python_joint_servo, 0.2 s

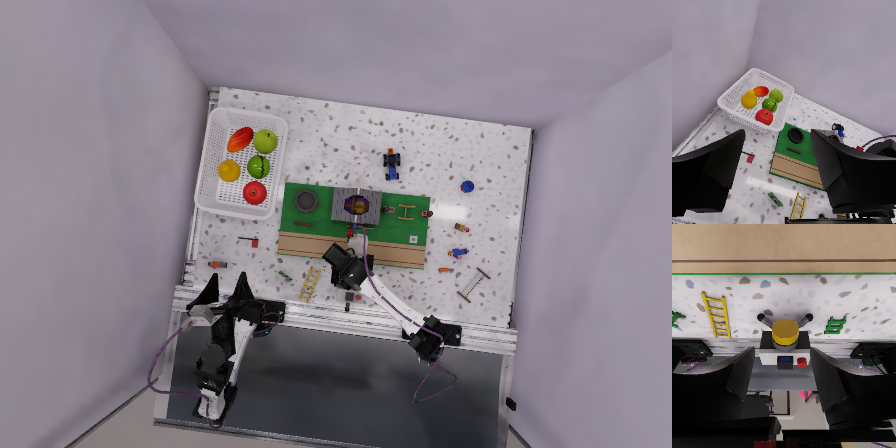R joints 58 108 92 -74 -1 56, 154 -1 111, -2 1 -100, 2 -100 -1, 71. L joints -11 10 54 -45 -24 -23, 137 332 336, 98 22 -2, 21 -90 38, 87. Camera 274 52 1429, 4 1 -100, 13 -99 -1
right.servo_j([1.004, 1.890, 1.612, -1.284, -0.022, 0.978])
right.gripper.move(0.071)
left.servo_j([-0.195, 0.171, 0.935, -0.788, -0.416, -0.400])
left.gripper.move(0.087)

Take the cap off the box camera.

right.servo_j([1.003, 1.882, 1.609, -1.296, -0.022, 0.976])
right.gripper.move(0.070)
